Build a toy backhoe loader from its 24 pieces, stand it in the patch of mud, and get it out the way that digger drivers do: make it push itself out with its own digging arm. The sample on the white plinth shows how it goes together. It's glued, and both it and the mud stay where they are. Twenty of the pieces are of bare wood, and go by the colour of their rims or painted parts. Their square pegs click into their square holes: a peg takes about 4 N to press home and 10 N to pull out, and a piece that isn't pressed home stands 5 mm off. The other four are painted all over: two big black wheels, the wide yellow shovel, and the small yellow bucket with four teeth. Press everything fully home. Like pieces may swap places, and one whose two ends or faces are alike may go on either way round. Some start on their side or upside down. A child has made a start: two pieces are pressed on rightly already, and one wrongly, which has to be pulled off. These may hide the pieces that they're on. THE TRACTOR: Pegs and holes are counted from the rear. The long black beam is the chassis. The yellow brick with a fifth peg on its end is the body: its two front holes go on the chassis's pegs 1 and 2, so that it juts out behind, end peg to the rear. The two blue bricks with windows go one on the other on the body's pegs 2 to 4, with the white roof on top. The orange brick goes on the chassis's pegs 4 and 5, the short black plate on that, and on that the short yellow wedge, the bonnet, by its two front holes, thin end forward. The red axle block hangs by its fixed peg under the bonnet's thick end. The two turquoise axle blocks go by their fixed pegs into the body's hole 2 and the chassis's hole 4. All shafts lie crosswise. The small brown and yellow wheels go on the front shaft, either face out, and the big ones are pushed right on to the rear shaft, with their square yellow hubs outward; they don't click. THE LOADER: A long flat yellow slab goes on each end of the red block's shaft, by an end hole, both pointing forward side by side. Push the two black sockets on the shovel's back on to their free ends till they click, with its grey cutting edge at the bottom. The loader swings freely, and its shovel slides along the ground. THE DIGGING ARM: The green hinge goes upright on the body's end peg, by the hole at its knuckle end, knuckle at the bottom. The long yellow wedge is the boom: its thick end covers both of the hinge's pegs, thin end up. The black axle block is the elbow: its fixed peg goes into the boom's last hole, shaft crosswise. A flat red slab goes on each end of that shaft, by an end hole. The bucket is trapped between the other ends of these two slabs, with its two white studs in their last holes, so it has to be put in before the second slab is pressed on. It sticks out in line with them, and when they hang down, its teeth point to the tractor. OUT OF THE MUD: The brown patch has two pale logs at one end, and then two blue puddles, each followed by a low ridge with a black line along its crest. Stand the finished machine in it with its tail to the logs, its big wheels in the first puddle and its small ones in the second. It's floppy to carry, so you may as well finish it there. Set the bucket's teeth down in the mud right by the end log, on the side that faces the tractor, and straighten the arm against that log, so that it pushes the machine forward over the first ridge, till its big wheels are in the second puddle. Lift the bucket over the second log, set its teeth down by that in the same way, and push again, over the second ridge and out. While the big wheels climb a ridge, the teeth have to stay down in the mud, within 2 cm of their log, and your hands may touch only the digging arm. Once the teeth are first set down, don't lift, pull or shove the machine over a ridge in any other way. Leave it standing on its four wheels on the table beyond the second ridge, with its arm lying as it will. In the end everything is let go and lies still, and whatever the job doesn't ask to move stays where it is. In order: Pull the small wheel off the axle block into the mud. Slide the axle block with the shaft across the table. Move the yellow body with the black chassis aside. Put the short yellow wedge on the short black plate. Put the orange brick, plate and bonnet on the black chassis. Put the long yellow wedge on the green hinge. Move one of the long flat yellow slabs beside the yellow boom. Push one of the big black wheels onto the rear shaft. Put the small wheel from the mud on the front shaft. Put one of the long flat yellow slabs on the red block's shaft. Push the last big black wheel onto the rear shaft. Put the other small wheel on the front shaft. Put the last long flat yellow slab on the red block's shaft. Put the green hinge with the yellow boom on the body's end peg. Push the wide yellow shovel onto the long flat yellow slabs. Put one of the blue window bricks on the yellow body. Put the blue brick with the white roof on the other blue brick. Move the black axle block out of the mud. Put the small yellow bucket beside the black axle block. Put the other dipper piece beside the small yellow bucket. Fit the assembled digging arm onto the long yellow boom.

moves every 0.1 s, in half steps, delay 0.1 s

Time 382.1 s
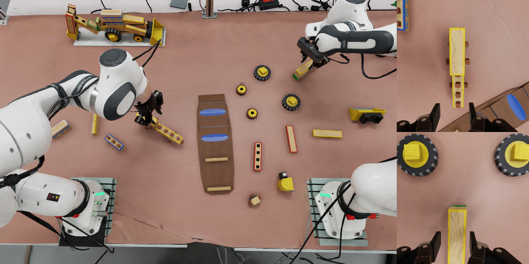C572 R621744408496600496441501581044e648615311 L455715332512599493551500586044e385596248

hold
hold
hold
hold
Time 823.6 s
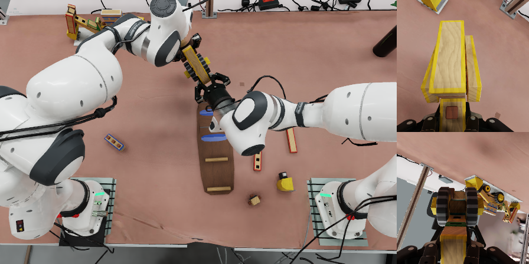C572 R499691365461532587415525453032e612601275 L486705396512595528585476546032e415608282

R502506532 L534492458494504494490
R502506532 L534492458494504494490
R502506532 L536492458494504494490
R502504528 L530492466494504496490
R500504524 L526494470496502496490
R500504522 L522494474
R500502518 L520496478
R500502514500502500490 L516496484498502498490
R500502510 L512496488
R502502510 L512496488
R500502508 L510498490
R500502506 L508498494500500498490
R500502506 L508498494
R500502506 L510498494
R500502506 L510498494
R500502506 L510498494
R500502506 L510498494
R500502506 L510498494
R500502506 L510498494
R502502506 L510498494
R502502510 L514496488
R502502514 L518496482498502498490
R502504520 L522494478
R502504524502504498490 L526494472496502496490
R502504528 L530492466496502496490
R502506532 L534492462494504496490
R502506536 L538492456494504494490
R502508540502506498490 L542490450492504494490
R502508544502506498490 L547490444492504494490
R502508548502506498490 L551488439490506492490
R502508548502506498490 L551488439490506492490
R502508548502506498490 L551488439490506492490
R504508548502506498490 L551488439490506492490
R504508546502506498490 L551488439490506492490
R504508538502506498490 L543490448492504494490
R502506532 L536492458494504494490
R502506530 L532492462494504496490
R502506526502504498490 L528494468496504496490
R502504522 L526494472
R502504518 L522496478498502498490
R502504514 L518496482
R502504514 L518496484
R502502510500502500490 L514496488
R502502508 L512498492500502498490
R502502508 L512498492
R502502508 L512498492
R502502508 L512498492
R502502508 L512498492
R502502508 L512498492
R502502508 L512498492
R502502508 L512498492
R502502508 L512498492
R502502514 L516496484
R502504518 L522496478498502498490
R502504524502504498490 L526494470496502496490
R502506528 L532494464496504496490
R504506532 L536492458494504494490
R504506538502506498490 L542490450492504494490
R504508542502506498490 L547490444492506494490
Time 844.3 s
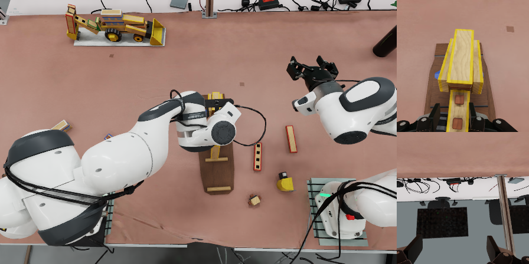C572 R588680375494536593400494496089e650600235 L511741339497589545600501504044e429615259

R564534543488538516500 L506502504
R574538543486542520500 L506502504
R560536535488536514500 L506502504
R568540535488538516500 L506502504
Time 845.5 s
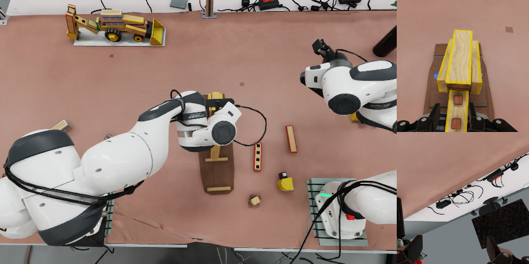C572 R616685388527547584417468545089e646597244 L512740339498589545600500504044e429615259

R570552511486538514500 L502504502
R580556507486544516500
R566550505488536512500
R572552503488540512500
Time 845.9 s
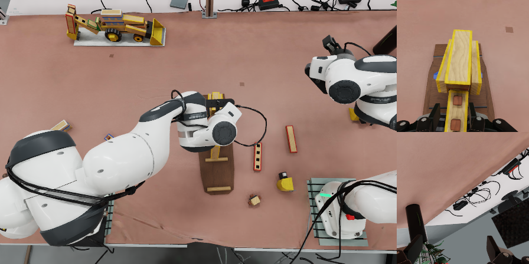C572 R625689390537552577429462560089e645596248 L512741339497589546600501504044e430616259

R580556501486546516500
R590562495486552518500
R594566493486554520500
R594570485486556520500
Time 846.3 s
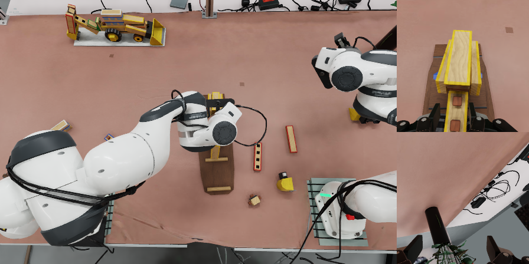C572 R638693390547558566449457574089e644596252 L512741339497589546600501504044e430616259

R592572479484556520500
R590572475484558520500
R588572473484556518500
R584572469484556518500
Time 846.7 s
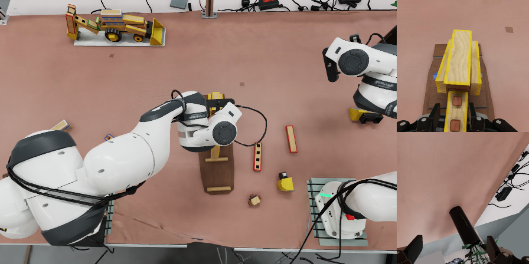C572 R651699388555566551475454585089e643596257 L512741339497589546600501504044e430616259

R578574463484556518500
R574574457484558518500
R570572453484558518500
R566572451484558518500
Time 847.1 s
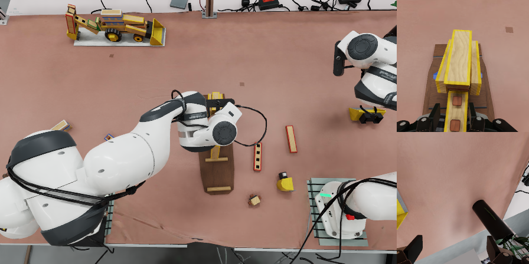C572 R663705385559573534504455589089e643596262 L512741339497589546600501504044e430616259

R565572449484556518500
R559572447484556518500
R553572443484556520500
R547570438484556520500
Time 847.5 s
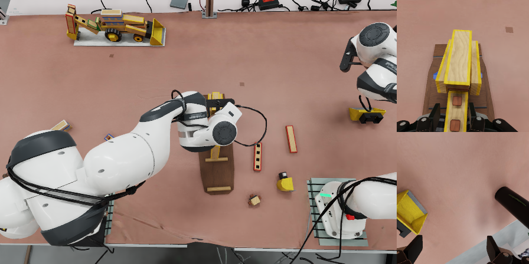C572 R672712379558580517532459585089e642596267 L512741339497589546600501504044e430616259

R543570438482556518500
R537568436482556518500
R533568436482556520500
R527566436482556520500
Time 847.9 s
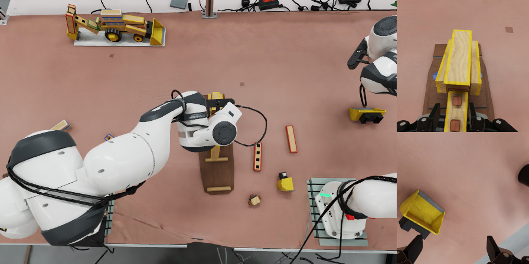C572 R679718373552585502555465576089e643596272 L512741339497589546600501504044e430616259

R523566436482556520500
R517564436482556520500
R511560438482554520500
R502550450484540516500
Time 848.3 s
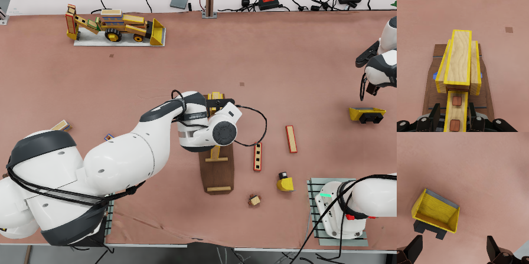C572 R684725366542590487577473558089e643597277 L512741339497589546600501504044e430616259

R498544456484536514500
R492542456484534514500
R490540456484534516500
R492536462484528514500
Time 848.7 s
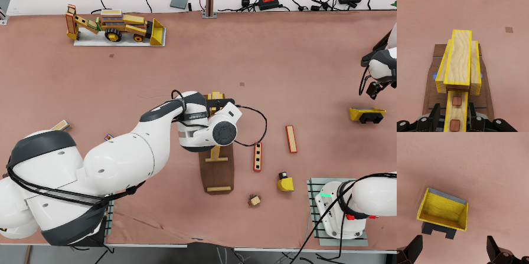C572 R686730361532592477589480541089e644599281 L512741339497589546600501504044e430616259

R492534464484524514500
R488532466486524514500
R484532466486524514500
R484532466486526514500
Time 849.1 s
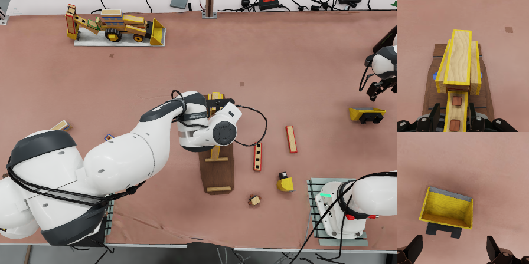C572 R687732359526593473593484532089e644599283 L512741339497589546600501504044e430616259

R484530466486524514500
R484526470486518512500
R484522476486512510500
R482520478486506508500
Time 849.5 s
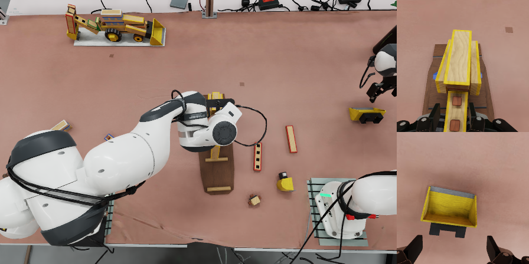C572 R688734357519593470597487522089e645600285 L512741339497589546600501504044e430616259

R480518480488506508500
R480518480488504508500
R480518480488504508500
R484516486490502506500
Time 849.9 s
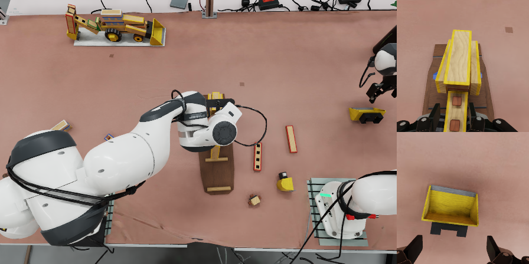C572 R687734356518593468597489520089e645600286 L512741339497589546600501504044e430616259

R488512492492500506500
R494506498496498504500
hold
hold
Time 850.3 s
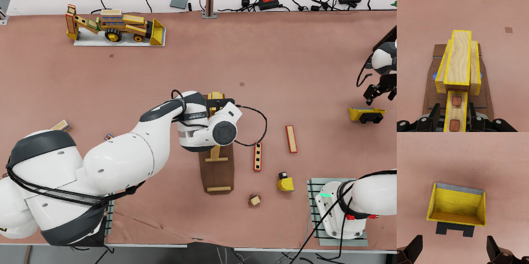C572 R685737355515592464598491519089e644601289 L512741339498589546600501504044e430616259

R500496498
R500496498
R498496498
R496496498
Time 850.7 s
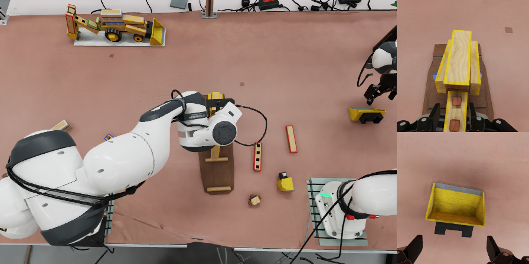C572 R686737355515592464598492520089e644601289 L512741339498589546600501504044e430616259

R496496498
R496496498
R498496498
R498496498
R498496496
R498498496
R498500496
R498502496
R498502496
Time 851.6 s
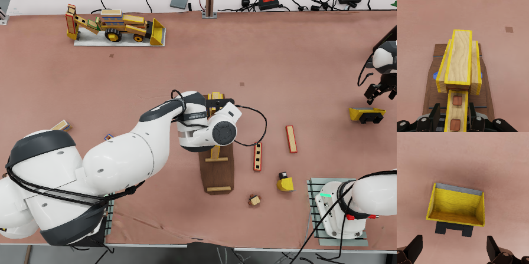C572 R685736355515592465598492520089e644601288 L512741339497589545600501504044e430616259

R498502496
hold
hold
hold
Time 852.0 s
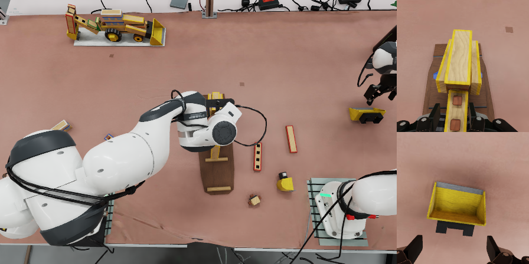C572 R685736354515592464598492520089e644601288 L512741339497589545600501504044e430616259

R500508496500510502500
R500512490498518506500
R502516486498524508500
R508514488496520504500
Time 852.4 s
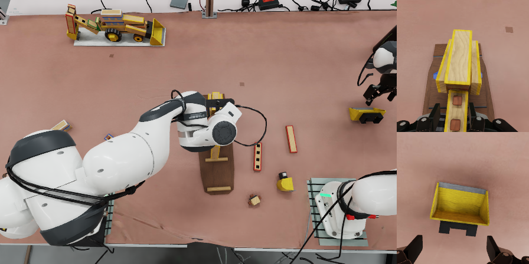C572 R684736354512593464598494518089e644601288 L512741339497589545600501504044e430616259

R510518490496520504500
R508520490496520504500
R508520494494518502500
R510522494494516502500
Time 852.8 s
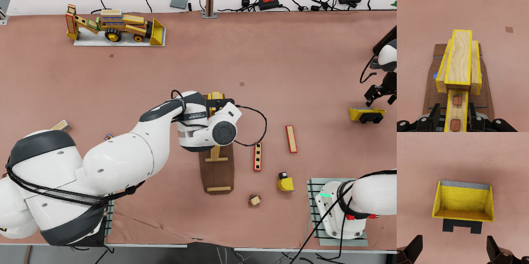C572 R684737351504593463600499507089e645601288 L512741339497589545600501504044e430616259

R510522496494516500500
R512520498494514500500
R512518500494512500500
R512514502494508498500
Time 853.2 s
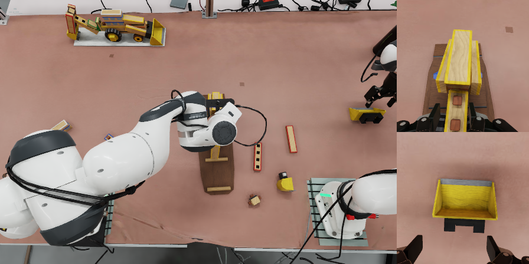C572 R683738350500593463600501502089e646601289 L512741339497589545600501504044e430616259

R512512506496506498500
R512512508496506496500
R512512508496506496500
R512510508496504496500
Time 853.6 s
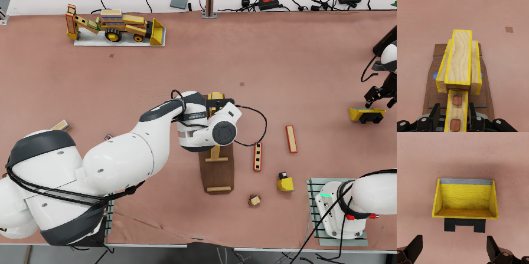C572 R684739349499593462600501500089e646602289 L512741339497589545600501504044e430616259

R510508508
R506504506
hold
hold
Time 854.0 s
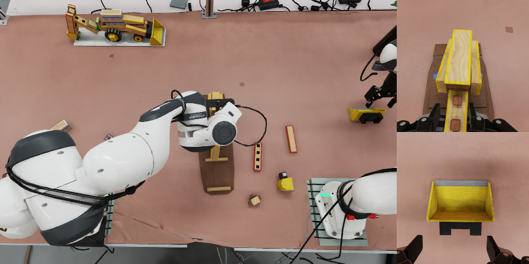C572 R685740350500592461600499498089e646603292 L512741339497589545600501504044e430616259

R496496498
R496496498
R498496498
R498496498
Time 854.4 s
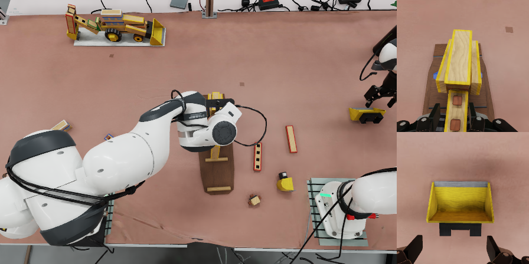C572 R685741351500592460600499498089e646603293 L512741339497589545600501504044e430616259

R498496498
R498496498
R498496498
R498496498
R498496498
R498498496
R498498496
R498500496
R498502496
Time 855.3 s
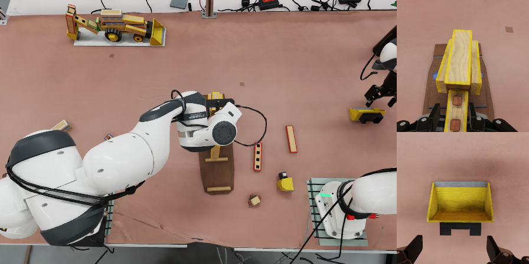C572 R685740351500592461600499498089e646603292 L512741339497589545600501504044e430616259

R498502496
hold
hold
hold
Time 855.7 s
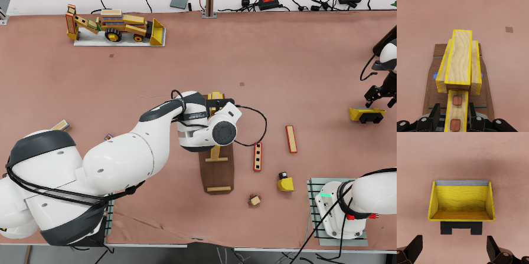C572 R685740350499592460600500498089e646603292 L512741339497589545600501504044e430616259

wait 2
R504508496
R506514492
R506520488
R508524488
R510526488
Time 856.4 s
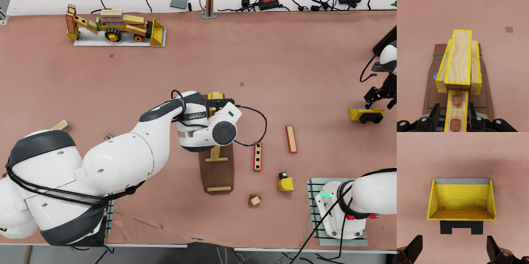C572 R685741349499592460600500498089e646603292 L512741339497589545600501504044e430616259

R512526490
R512524492
R512526492502496500500
R512528494
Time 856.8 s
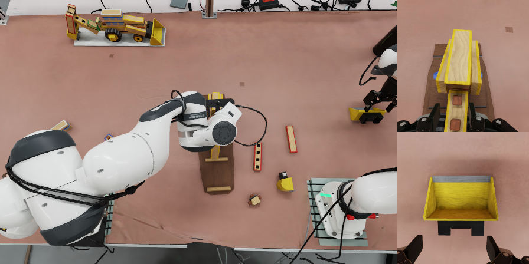C572 R685744347499592461600500497089e646603292 L512741339497589545600501504044e430616259

R512532492
R514534492
R514530494
R514532494
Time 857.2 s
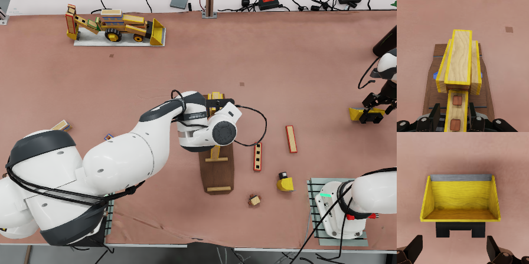C572 R685746345499592462600500497089e647603292 L512741339497589545600501504044e430616259

R514532496
R514534496
R512532498
R512532498
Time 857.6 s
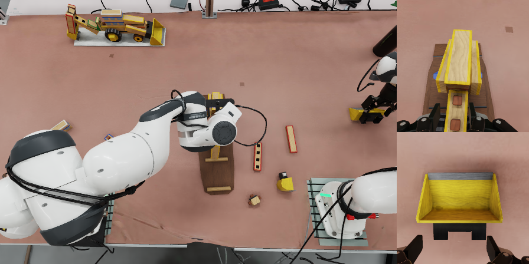C572 R685748344499592462600500497089e647603292 L512741339497589545600501504044e430616259

R512532500
R512530500
R512528502
R512524502
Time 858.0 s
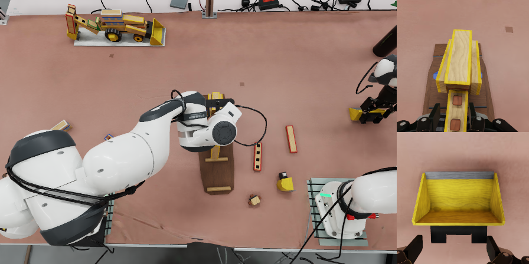C572 R686751343499592462600500497089e647603293 L512741339497589545600501504044e430616259

R510520504
R510518506
R510518506
R510518506
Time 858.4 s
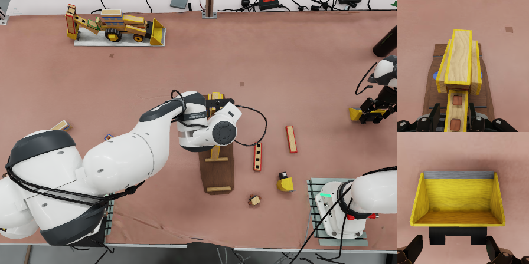C572 R686751342499592462600500497089e647604294 L512741339497589545600501504044e430616259

R508516504
R506512504
R504506506
R504500508
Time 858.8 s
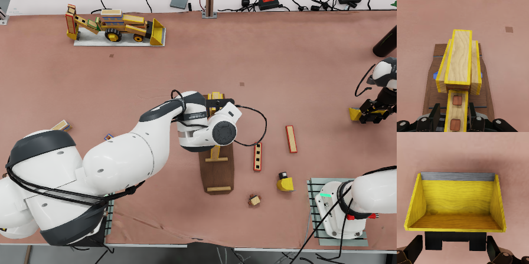C572 R686754342499592461600500499089e647605296 L512741339497589545600501504044e430616259

R502496506
R500494504
R498496500
R498496498
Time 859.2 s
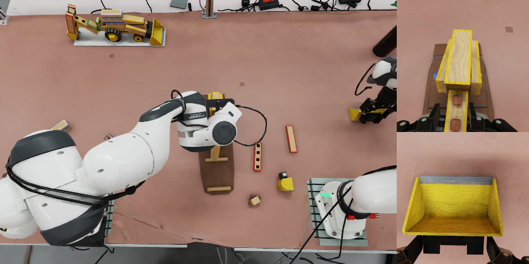C572 R687754344500592462600500499089e647605297 L512741339497589545600501504044e430616259

R498496496
R498496496
R498496496
R498496496
R498496498
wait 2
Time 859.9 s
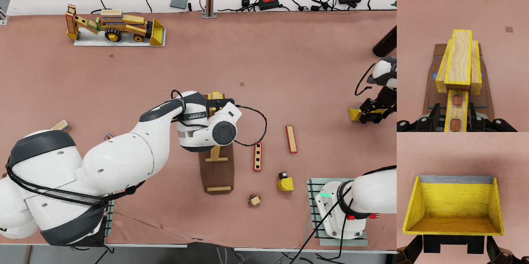C572 R687754343500592461600500499089e647605297 L512741339497589545600501504044e430616259

hold
R498496498
R498496498
R498496498500500500460
R498496498500500500460
R498496498500500500460
R498498498500500500460
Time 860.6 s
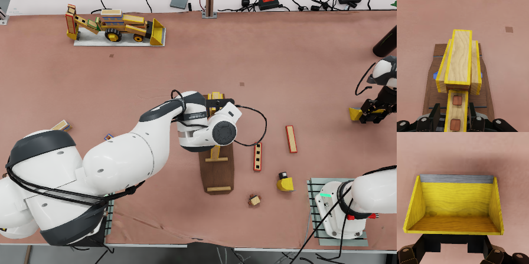C572 R687753343499592461600500499077e647605297 L512741339497589545600501504044e430616259

R498500498500500500460
R498500498500500500460
hold
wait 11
R502484500
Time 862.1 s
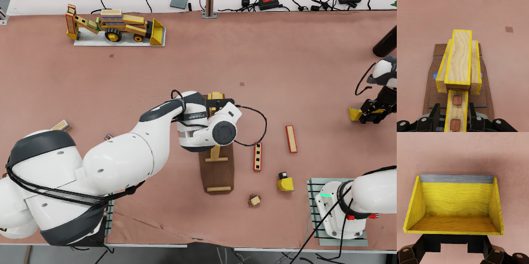C572 R686753343499592461600500499077e647605296 L512741339497589545600501504044e430616259

R502466500
R502438500
R504414500
R506420502
R496420512500502496490
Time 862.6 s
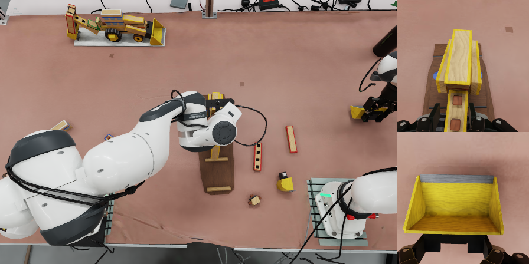C572 R685748343497592461600502498077e647603292 L512741339497589545600501504044e430616259

R482424522500508496490
R472426530498512496490
R456442544498516496490
R441458553498520498490
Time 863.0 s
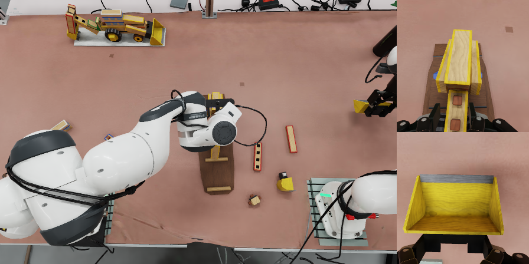C572 R681735345494592462600504495077e647599283 L512741339497589545600501504044e430616259

R427472559498522502490
R444484549496518502490
R444486549496518502490
R439488551496520504490
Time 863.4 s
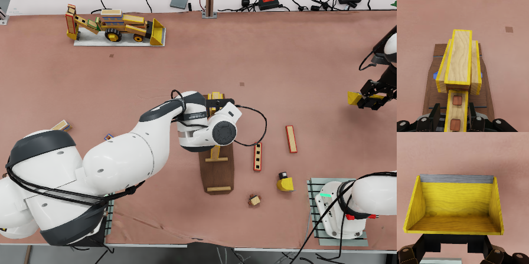C572 R670729351489592463599506487077e645599282 L512741339497589545600501504044e430616259

R429488555494524504490
R446492549494520502490
R444494549494518502490
R437494551492518504490
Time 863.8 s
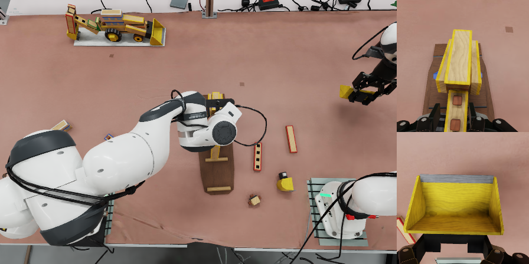C572 R661726355483592464597510479077e644599282 L512741339497589545600501504044e430616259

R427494555492520504490
R442498549492518502490
R440498549492518502490
R434498547492518504490
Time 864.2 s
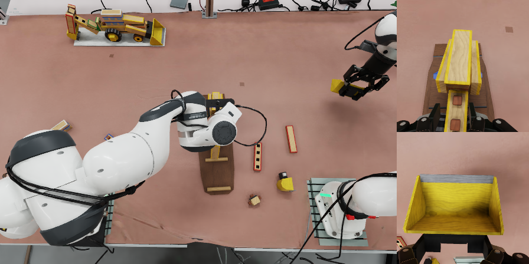C572 R649723361476591465595513470077e642599284 L512741339497589545600501504044e430616259

R424498549492520506490
R438500543492516504490
R436500543490516506490
R430500543490516506490
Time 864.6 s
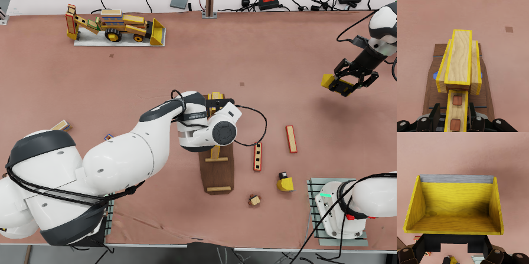C572 R639721364471589466592516464077e641600285 L512741339497589545600501504044e430616259

R420500547490518508490
R436504541490514504490
R432504541490514504490
R428504541490516506490
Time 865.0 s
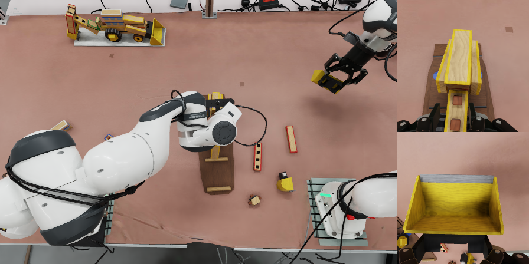C572 R627718368464587465588520457077e639600287 L512741339497589545600501504044e430616259

R418500541488518508490
R434504537490514506490
R430504535488514506490
R424504537488516508490
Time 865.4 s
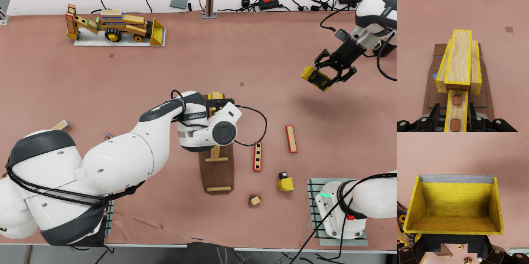C572 R616716371458584466584522451077e638601289 L512741339497589545600501504044e430616259

R414502537486516510490
R432506535488514506490
R428506533488512506490
R422504533486514508490
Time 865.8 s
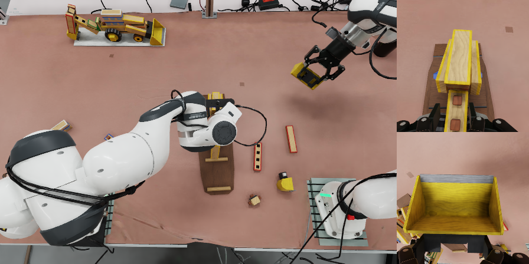C572 R605714373451580465580525445077e636602291 L512741339497589545600501504044e430616259

R412502533486514510490
R428506529486512508490e472522542
R426506529486512508490e470522542
R422504529486512508490
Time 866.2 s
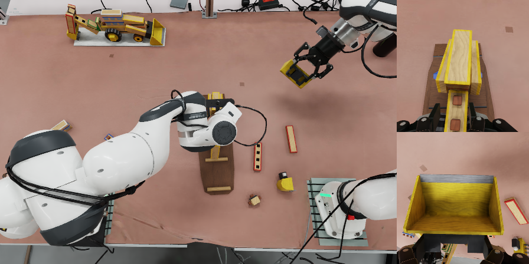C572 R592711375444575465575527440077e634603293 L512741339497589545600501504044e430616259

R414504531484514508490
R430506529486512506490
R428506527484512508490
R422504525484512508490
